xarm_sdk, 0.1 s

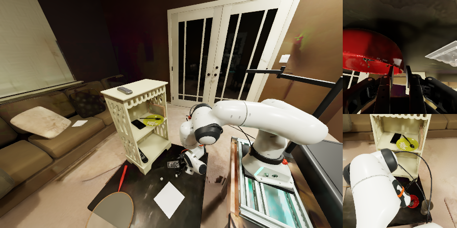R 477 -101 48, 59 -53 -61, 61 79 -10, 25. Camera 255 553 967, 40 -76 -51, -90 -44 -4
arm.set_servo_cartesian([476.7, -101.0, 48.3, -170.8, 51.6, 149.4])
arm.set_gripper_position(247)

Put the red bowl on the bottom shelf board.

arm.set_servo_cartesian([477.4, -100.2, 35.7, -171.3, 51.9, 149.0])
arm.set_gripper_position(225)
